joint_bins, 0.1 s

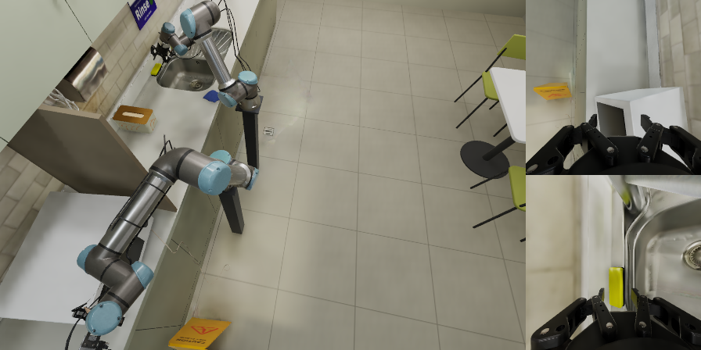R joints 59 -59 103 -162 -73 -118, 714 -497 82, 53 1 -85, -85 -1 -53, 58. L joints 165 -59 65 -111 -119 160, 199 1044 291, 52 9 -85, 85 -2 52, 88. Camera -353 928 1293, 10 -47 -87, -98 -21 0

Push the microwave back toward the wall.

128 128 128 128 128 128 169 127 128 128 128 128 127 255
